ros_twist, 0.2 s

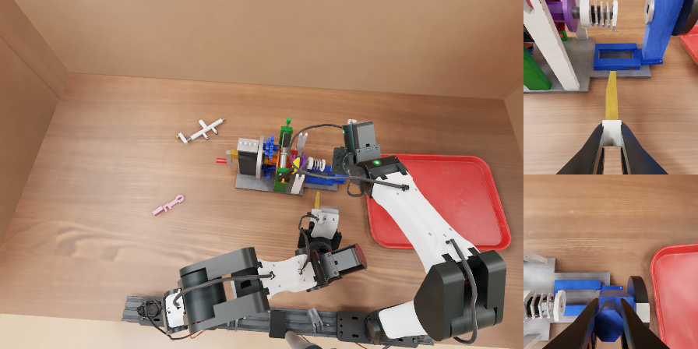R 419 -162 143, 57 -8 -82, -6 -100 5, 18. L 266 -94 69, 86 -4 -51, -4 -100 1, 14. Camera 36 57 868, 40 1 -92, 7 -100 2

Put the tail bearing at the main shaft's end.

right_twist: {linear: {x: 0.001, y: 0.022, z: 0.001}, angular: {x: 0.00, y: 0.00, z: 0.00}}
right_gripper: {position: 0.004}
left_twist: {linear: {x: 0.000, y: 0.000, z: 0.000}, angular: {x: 0.00, y: 0.00, z: 0.00}}
left_gripper: {position: 0.000}
